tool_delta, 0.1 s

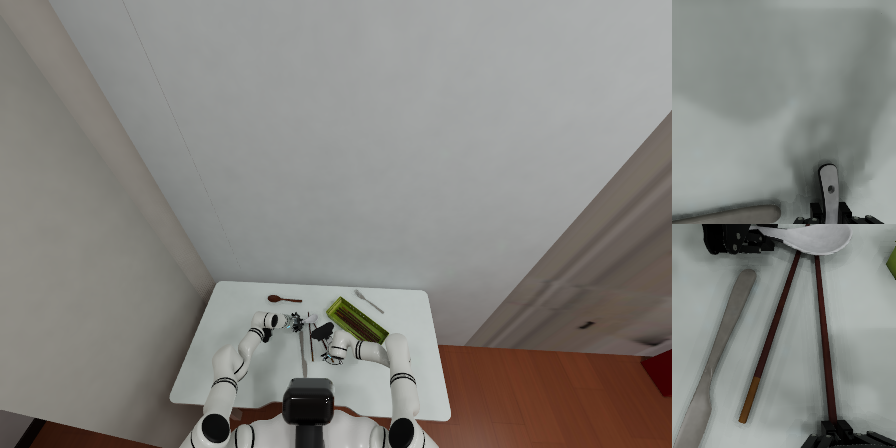R -33 1292 436, -12 96 23, 88 0 48, 6. L -176 1290 584, 29 88 37, -28 -29 91, 15. Camera 1306, 0 72 70, 100 0 0

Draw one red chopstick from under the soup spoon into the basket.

R466502489500500499494 L500500500500500500494
